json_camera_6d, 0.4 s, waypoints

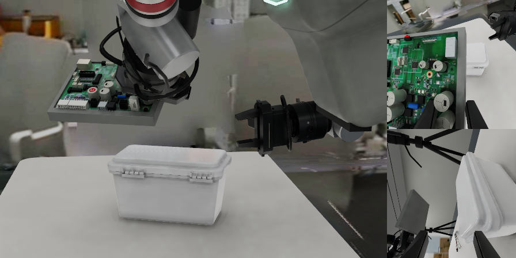R 108 4 1427, -96 15 -24, 6 93 36, 55. L -70 -61 1099, -3 18 98, 98 21 -1, 35. Camera 492, 0 -98 -21
{"right": {"position": [0.108, 0.004, 1.427], "rotation": [-0.282, -0.334, 0.899, 0.057, 0.930, 0.364], "gripper": 0.055}, "left": {"position": [-0.070, -0.061, 1.099], "rotation": [0.212, -0.959, 0.187, 0.977, 0.214, -0.008], "gripper": 0.035}}

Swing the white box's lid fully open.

{"right": {"position": [0.125, 0.028, 1.428], "rotation": [-0.138, -0.287, 0.948, 0.033, 0.955, 0.295], "gripper": 0.054}, "left": {"position": [-0.072, -0.061, 1.092], "rotation": [0.200, -0.967, 0.158, 0.979, 0.202, -0.005], "gripper": 0.000}}
